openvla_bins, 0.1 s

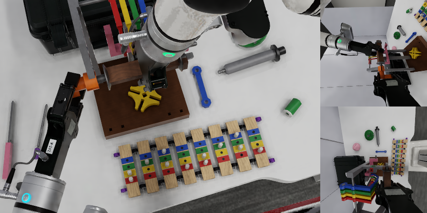R -26 -56 643, -22 17 96, 27 96 -11, 32. L -128 -25 645, 22 -92 33, 0 34 94, 44. Camera 822, 0 -34 -94

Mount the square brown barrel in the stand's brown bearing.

128 128 128 128 128 128 159 128 128 128 129 127 128 240
